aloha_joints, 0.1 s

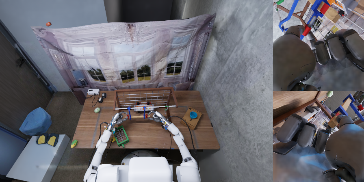R joints -50 -25 -16 -74 3 34 24, 540 -49 177, -3 96 -28, -100 -3 -1, 16, tips -47 -154 228, -46 -179 230, -17 -147 130, 6 -146 128, 25 -145 122. L joints 61 32 11 -82 -5 -43 -5, 518 149 239, 21 -94 -26, 98 18 12, 12, tips -74 154 216, -76 176 217, -37 148 124, -17 150 124, 3 154 118. Camera -89 39 1346, 63 2 -77, 0 -100 -3
[1.061, 0.567, 0.192, -1.424, -0.090, -0.743, -0.085, 0.13, -0.074, 0.154, 0.216, -0.076, 0.176, 0.217, -0.037, 0.148, 0.124, -0.017, 0.150, 0.124, 0.003, 0.154, 0.118, -0.877, -0.429, -0.283, -1.291, 0.060, 0.597, 0.426, 0.17, -0.047, -0.154, 0.228, -0.046, -0.179, 0.230, -0.017, -0.147, 0.130, 0.006, -0.146, 0.128, 0.025, -0.145, 0.122]

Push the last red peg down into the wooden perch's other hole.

[1.027, 0.548, 0.205, -1.371, -0.112, -0.768, -0.101, 0.00, -0.074, 0.154, 0.216, -0.076, 0.176, 0.217, -0.037, 0.148, 0.124, -0.017, 0.150, 0.124, 0.003, 0.154, 0.118, -0.877, -0.429, -0.283, -1.291, 0.060, 0.597, 0.426, 0.00, -0.047, -0.154, 0.229, -0.046, -0.178, 0.230, -0.017, -0.147, 0.130, 0.006, -0.146, 0.128, 0.025, -0.145, 0.122]
